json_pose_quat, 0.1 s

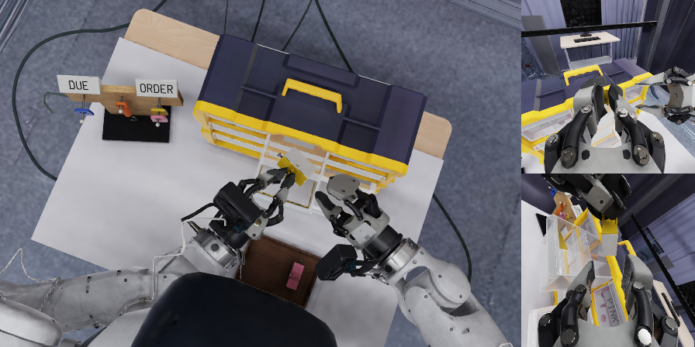R 369 -64 343, 40 92 -1, 62 -26 74, 38. L 359 6 385, 92 -39 5, -39 -92 -1, 3. Camera 204 -8 1376, 14 5 -99, 36 -93 0
{"right": {"position": [0.369, -0.064, 0.343], "rotation": [0.115, -0.386, -0.595, -0.695], "gripper": 0.038}, "left": {"position": [0.359, 0.006, 0.385], "rotation": [0.142, 0.676, -0.139, 0.709], "gripper": 0.003}}

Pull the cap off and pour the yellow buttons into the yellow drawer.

{"right": {"position": [0.372, -0.056, 0.343], "rotation": [0.115, -0.385, -0.596, -0.695]}, "left": {"gripper": 0.000}}
